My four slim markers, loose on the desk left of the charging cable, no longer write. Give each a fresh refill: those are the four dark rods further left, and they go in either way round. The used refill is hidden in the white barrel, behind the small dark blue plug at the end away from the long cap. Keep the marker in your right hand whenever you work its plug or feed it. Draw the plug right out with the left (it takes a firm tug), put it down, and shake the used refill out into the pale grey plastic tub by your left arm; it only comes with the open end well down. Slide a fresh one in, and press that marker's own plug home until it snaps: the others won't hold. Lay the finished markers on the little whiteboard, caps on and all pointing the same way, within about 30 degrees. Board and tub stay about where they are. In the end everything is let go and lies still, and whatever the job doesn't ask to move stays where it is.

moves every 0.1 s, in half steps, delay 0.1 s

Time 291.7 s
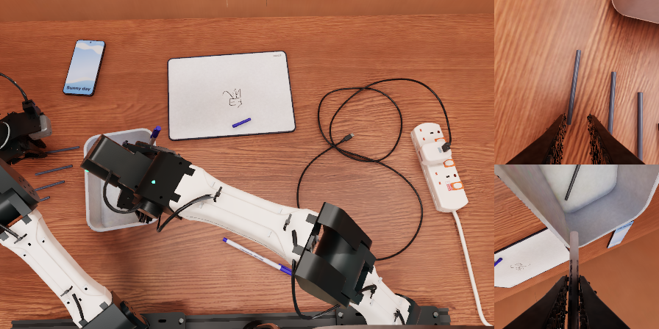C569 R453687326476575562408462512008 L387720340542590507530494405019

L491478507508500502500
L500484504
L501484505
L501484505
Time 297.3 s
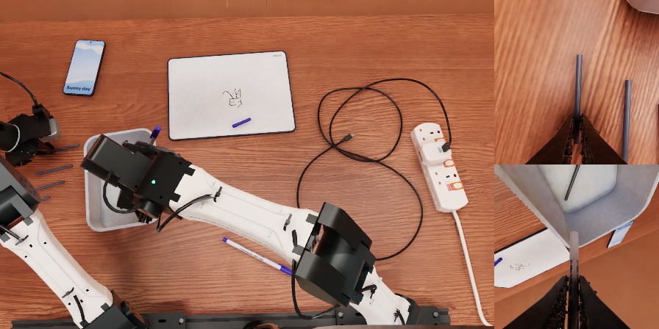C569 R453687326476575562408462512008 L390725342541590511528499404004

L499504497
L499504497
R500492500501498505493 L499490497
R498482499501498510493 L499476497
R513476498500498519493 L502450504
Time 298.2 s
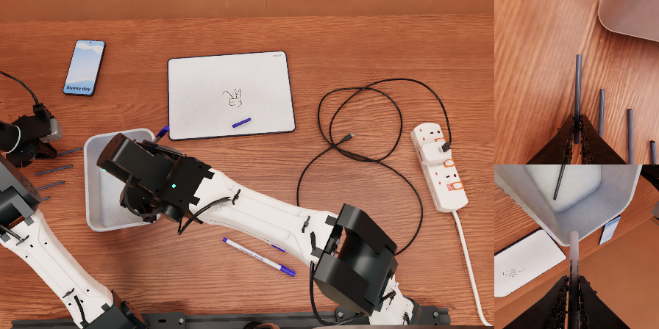C569 R454685326464569562415448509008 L394720339545589505528491404004

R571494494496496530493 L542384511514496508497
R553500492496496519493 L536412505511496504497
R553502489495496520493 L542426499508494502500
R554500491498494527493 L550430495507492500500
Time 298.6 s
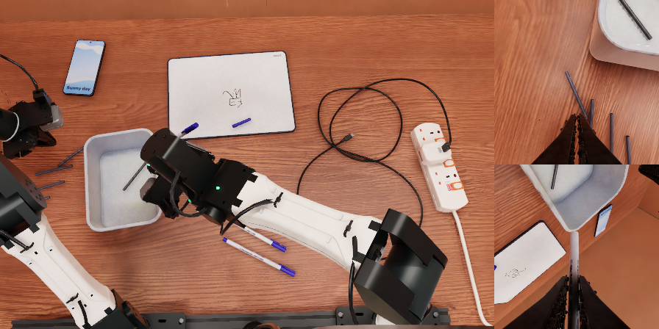C569 R463683327454563562424435509008 L399707339541591508529495404000

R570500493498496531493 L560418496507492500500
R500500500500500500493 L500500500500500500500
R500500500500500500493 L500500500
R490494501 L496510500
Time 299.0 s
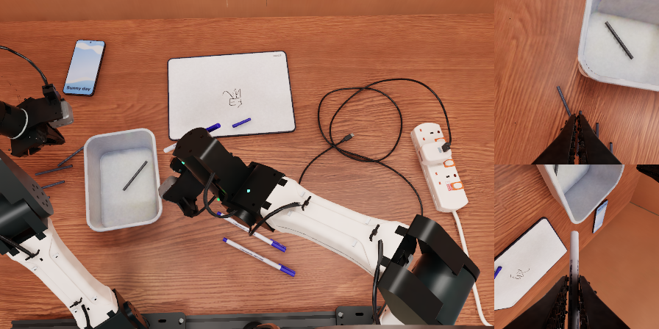C569 R468683328448559562430429509008 L406703338541591506530493405000

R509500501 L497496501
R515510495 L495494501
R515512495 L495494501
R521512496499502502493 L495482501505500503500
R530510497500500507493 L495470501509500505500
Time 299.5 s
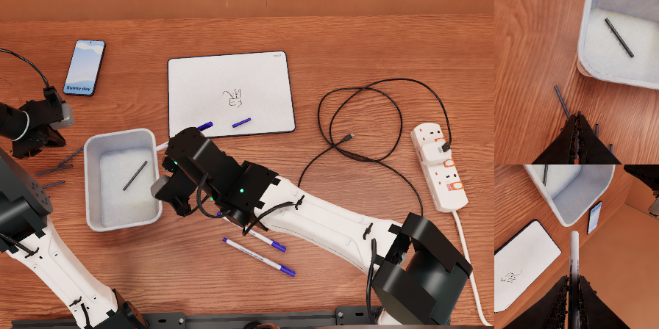C569 R466682328446557562432427507008 L406704338542591505530492405000

R546504497500500516493 L498440503517500510500
R559492498499498525493 L500410504526500515500
R553490492497498524493 L499402506528500516500
R554496491495496527493 L525424513521504512540
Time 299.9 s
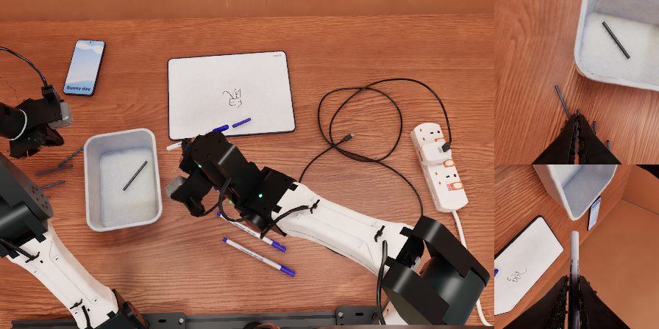C569 R473684329442551563438422506008 L406698337539591509530497405000

R555500486495494532493 L554456518508508507540
R559506486493494531493 L571478521501510503527
R560506485491492532493 L580488522497510501505
R560504485491492534493 L575494519495506501500
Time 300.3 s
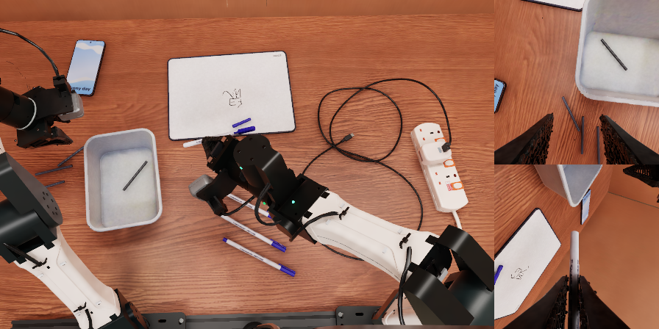C569 R482684330435541564450413505008 L414693340537592510524500403042

R557504483492492533493 L567496517496504502500
R562506481490490536493 L564502514496504500500
R571506479490488541493 L559508514496504500500
R552508480489490531493 L537504513
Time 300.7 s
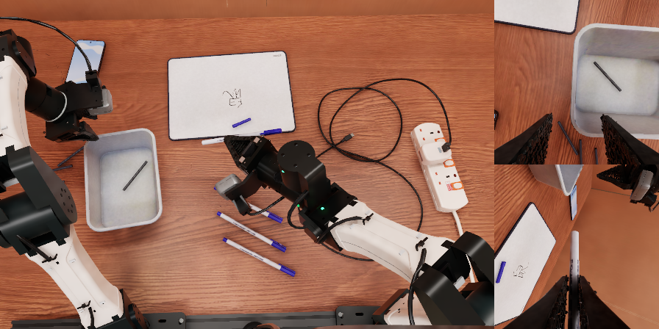C569 R493683330427527563468405503008 L426694342538592503519496402043

R548512475487488530493 L527514509
R545506475490488533493 L516524507498500499500
R542510481488490528493 L513520505
R536522479484488523493 L512524507
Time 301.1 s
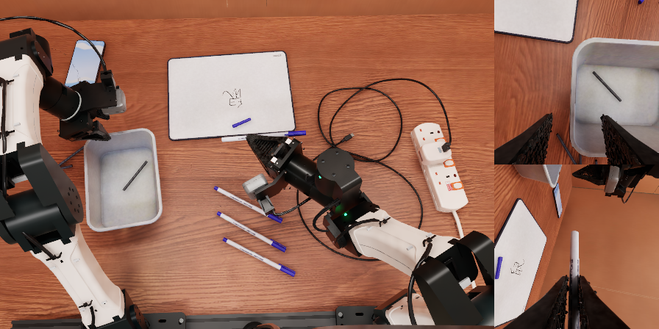C569 R502681330423513562485401502008 L431697343538592501518494402043

R533526480485488521493 L509536505
R526528483485492514493 L508534502
R515528483483492509493 L505530503
R509520485488494509493 L504528505
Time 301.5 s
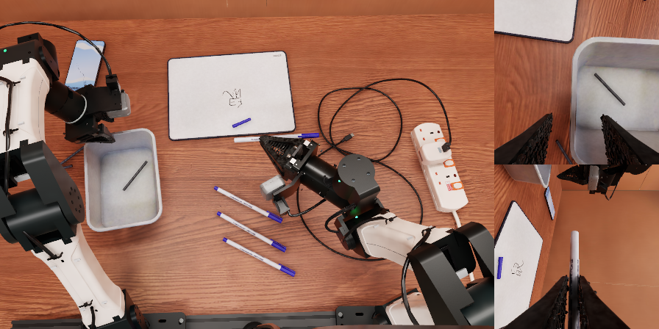C569 R507682329420506559494400503008 L432700343538593501517494402043

R512518488489496507493 L504528505
R511524490488496505493 L505528503
R508522491489498503493 L505522503
R506520490489498503493 L505522503
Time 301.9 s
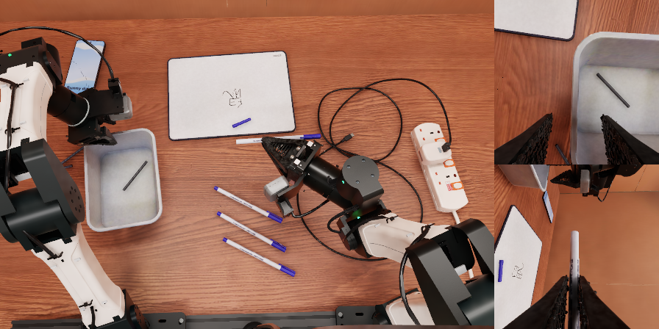C569 R508682329419504558498400504008 L432704343538593501517494402043

R506520490490498501493 L504522505
R505518491492500502493 L507524504
R507518492492500502493 L505520503
R503514495493500500493 L505514503
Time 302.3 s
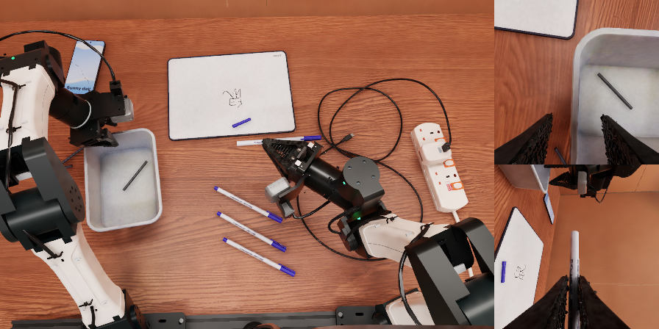C569 R508683328418505557498400505008 L432706343538593501517494402043

R502508497 L504510505
R501504498 L504510505
L504510505
L503508502
